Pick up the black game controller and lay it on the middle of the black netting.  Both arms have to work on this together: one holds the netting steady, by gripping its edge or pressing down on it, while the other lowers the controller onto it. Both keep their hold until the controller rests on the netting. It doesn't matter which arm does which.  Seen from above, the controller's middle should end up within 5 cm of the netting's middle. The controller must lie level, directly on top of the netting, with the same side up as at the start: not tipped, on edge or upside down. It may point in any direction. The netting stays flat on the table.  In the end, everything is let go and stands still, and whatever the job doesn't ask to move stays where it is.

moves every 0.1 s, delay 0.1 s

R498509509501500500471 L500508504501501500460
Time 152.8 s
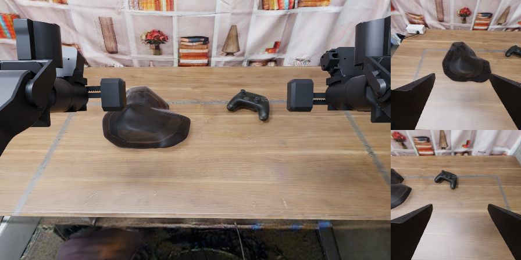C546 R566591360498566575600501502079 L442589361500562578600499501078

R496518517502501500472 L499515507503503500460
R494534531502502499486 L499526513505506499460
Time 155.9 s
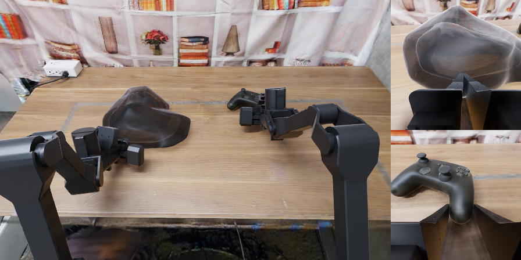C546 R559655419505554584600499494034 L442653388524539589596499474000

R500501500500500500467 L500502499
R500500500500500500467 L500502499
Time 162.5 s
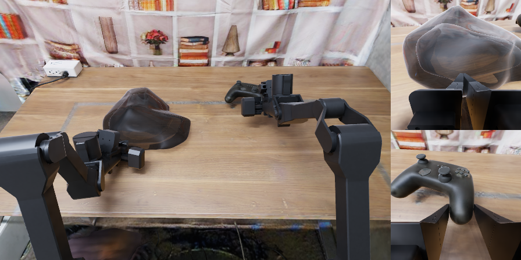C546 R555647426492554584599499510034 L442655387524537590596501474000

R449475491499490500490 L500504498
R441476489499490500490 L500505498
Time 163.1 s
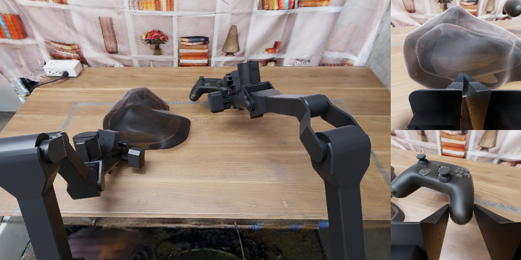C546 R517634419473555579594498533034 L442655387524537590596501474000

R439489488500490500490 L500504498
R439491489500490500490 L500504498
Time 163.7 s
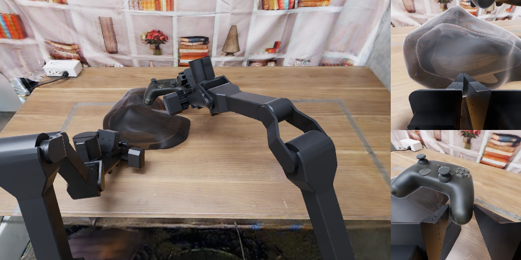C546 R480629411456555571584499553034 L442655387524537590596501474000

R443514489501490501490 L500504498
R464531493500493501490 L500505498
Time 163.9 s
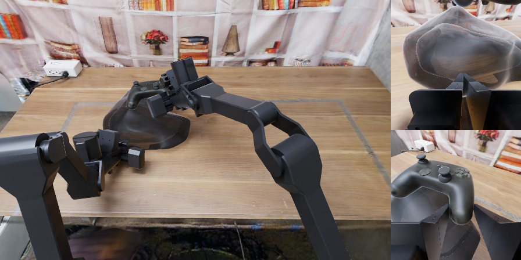C546 R469633409451554568581499559034 L442655387524537590596501474000

R484542497500497500490 L500504498
R496538500 L500504498
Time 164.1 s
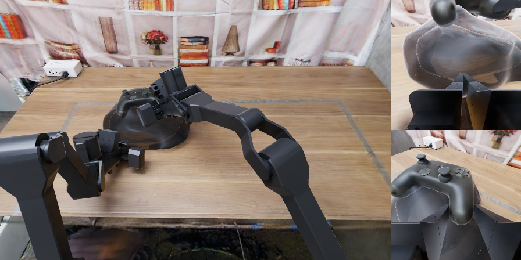C546 R467642408450554567580499560034 L442655387524537590596501474000

R500534501 L500504498
R500523501 L500505498
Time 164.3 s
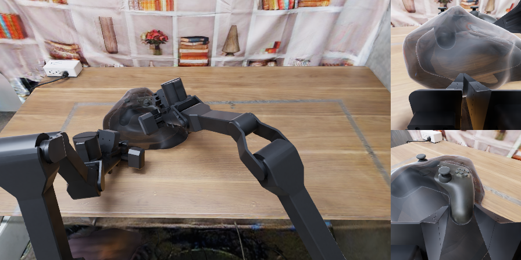C546 R467648408450554568580499560034 L442655387524537590596501474000

R501518500 L500504498
R501512500 L500504498
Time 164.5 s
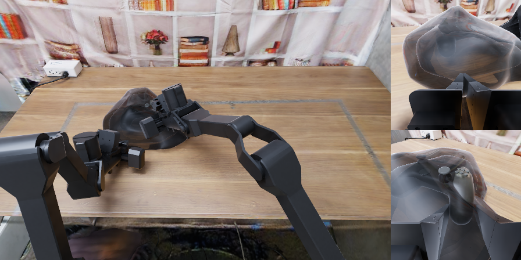C546 R467650408450554568580499560034 L442655387524537590596501474000

R501509500 L500504498
R500506500 L500505498
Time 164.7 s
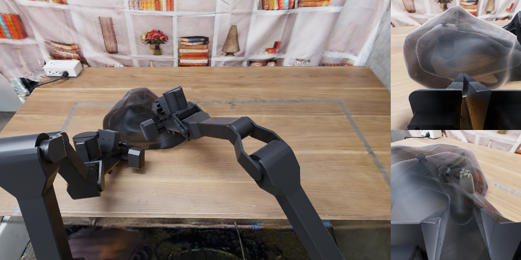C546 R467651408450553568580499560034 L442655387524537590596501474000

R500504499 L500504498
R500504499 L500504498
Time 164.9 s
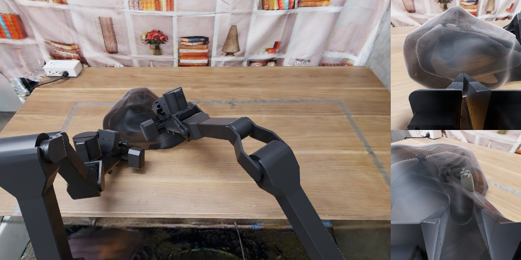C546 R467651408450553568580499560034 L442655387524537590596501474000

R501503500 L500504498
R501502500 L500505498
R501503500 L500504498
R500503500 L500504498
R500502499 L500504498
R501502500 L500505498
R501503500 L500504498
L500504498
L500504498
L500505498
L500504498
R500501499500500500518 L500504498
R500500499500500500518 L500504498
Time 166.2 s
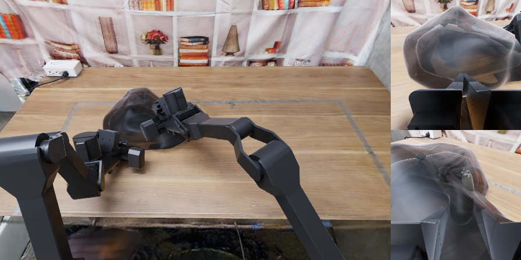C546 R467652408450553568580499560043 L442655387524537590596501474000

R501500500499500500518 L500505498
L500504498
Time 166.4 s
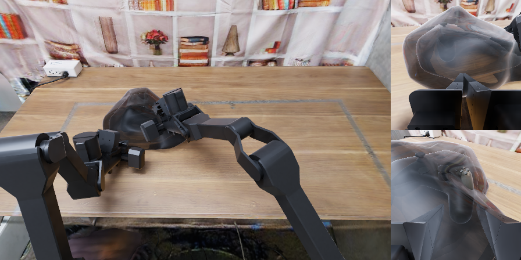C546 R467652408450554568580499560053 L442655387524537590596501474000

R503492496 L500496499
R506487492 L500488500
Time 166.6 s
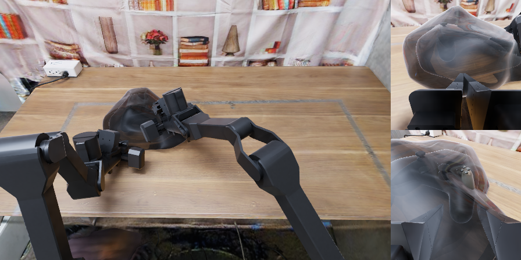C546 R468652407450554567580499560052 L442655387524538589596500474000

R511476485 L491484487498496499500
R514467481 L483480475499493499500
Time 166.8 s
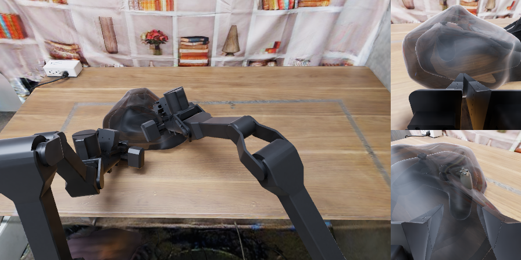C546 R470648405450554567580499560052 L442653385524541588597499475000

R513457482 L473477470501488500500
R511451485 L468476471501485501500
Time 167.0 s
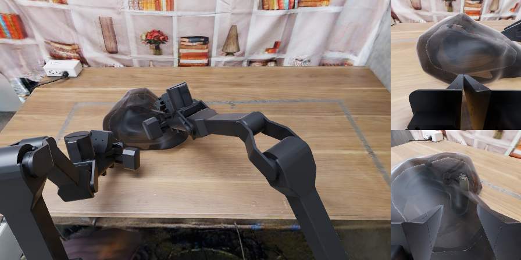C546 R473637400450554568580499560052 L435648377514541590599499485000

R509457489 L471479479501487500500
R507466491 L476482485501489500500
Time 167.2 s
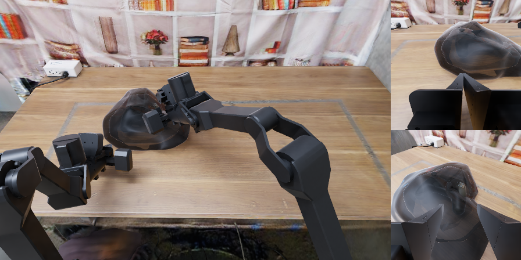C546 R474628398450554568580499560052 L429644373506541591600499494000

R503483495 L488489493501494500500
R500494499 L496495498
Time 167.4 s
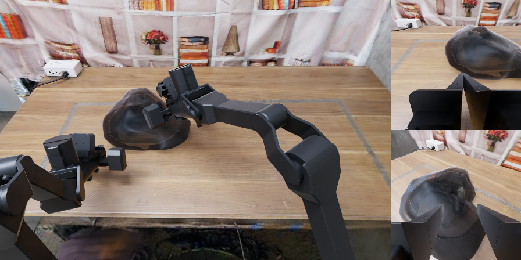C546 R475626398450554568580499560052 L427643372502541591600499498000

hold
L500497501
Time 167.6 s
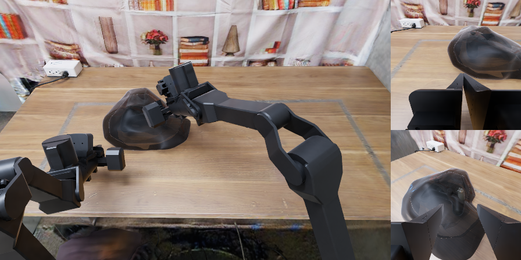C546 R475626398450554568580499560052 L427643372502540591600499498000

R501498500 L500497501
R501498500
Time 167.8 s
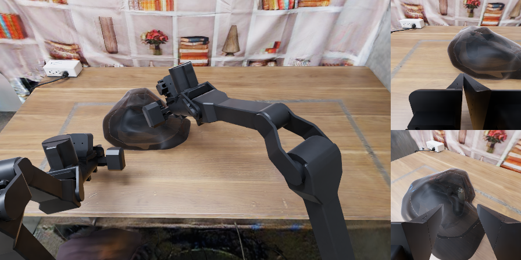C546 R475626398450554568580499560052 L427643372502540591600499498000

L499498501
L499498501
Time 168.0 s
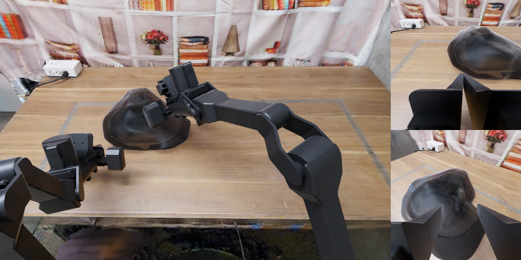C546 R475626398450554568580499560052 L427642372502540592600499498000

hold
hold
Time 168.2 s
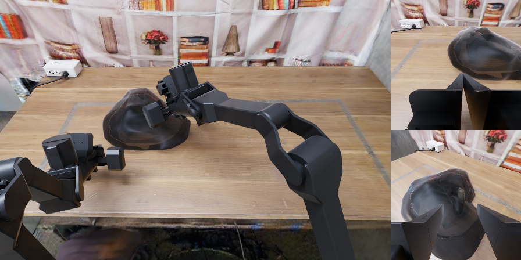C546 R475626398450554568580499560052 L427642372502540592600499498000

hold
hold
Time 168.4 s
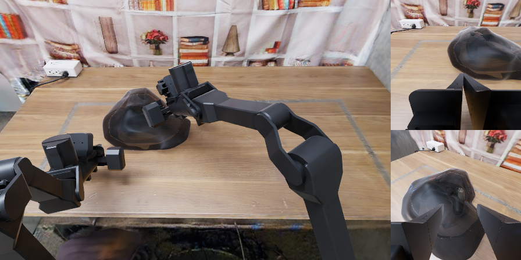C546 R475626398450554568580499560052 L427642372502540592600499498000

hold
hold
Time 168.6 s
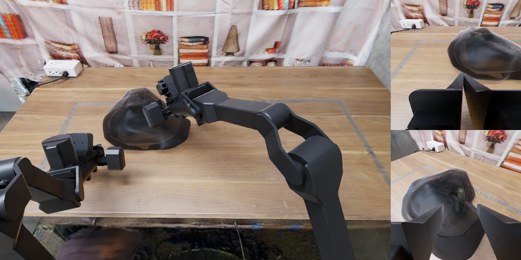C546 R475626398450554568580499560052 L427642372502540592600499498000

hold
hold
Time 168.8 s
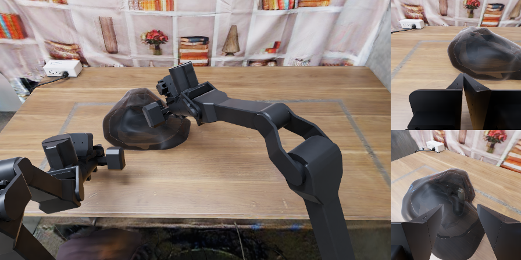C546 R475626398450554568580499560052 L427642372502540592600499498000

hold
hold
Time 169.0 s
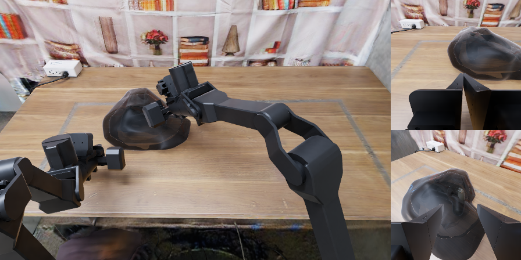C546 R475626398450554568580499560052 L427642372502540592600499498000

done
